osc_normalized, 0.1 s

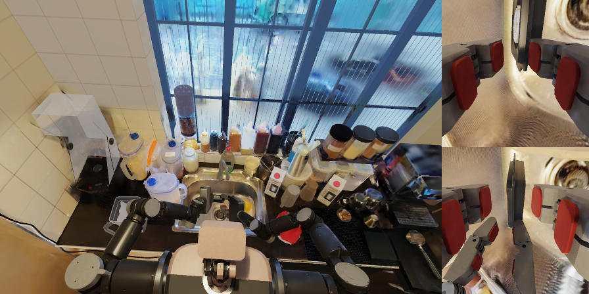R 533 -2 -66, 62 37 -69, -75 3 -66, 58. L 565 86 -81, 54 -9 -84, -84 0 -54, 38. Camera -116 4 1222, 65 2 -76, 6 -100 2

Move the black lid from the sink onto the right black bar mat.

[0.020, 0.015, -0.029, 0.000, 0.000, 0.000, -0.10, 0.000, 0.000, 0.000, 0.000, 0.000, 0.000, 0.25]
